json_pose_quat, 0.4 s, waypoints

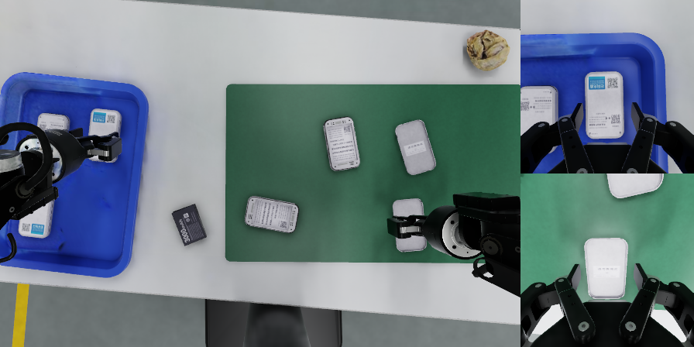R 238 -263 32, 0 0 -100, 12 -99 0, 74. L 374 351 47, 34 -3 -94, -9 -100 0, 67. Camera 307 31 695, 1 1 -100, 4 -100 -1
{"right": {"position": [0.238, -0.263, 0.032], "rotation": [0.000, -0.998, -0.061, -0.002], "gripper": 0.074}, "left": {"position": [0.374, 0.351, 0.047], "rotation": [0.009, 0.984, -0.045, 0.172], "gripper": 0.067}}

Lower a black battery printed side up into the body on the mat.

{"right": {"position": [0.238, -0.262, 0.032], "rotation": [0.001, -0.998, -0.062, -0.002]}, "left": {"position": [0.350, 0.326, 0.050], "rotation": [0.048, 0.955, -0.235, 0.174], "gripper": 0.066}}
